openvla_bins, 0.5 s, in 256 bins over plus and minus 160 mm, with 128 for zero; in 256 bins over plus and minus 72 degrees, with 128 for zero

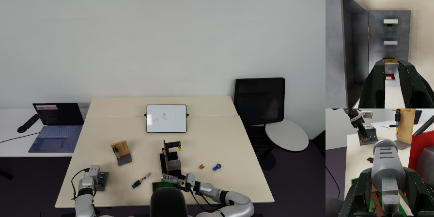R 59 379 854, -96 -15 24, 28 -70 66, 36. L -365 420 928, 3 35 93, 100 1 -3, 15. Camera 1009, -2 -67 -75

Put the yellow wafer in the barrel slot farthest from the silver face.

128 128 128 128 128 128 0 128 121 119 128 128 128 0
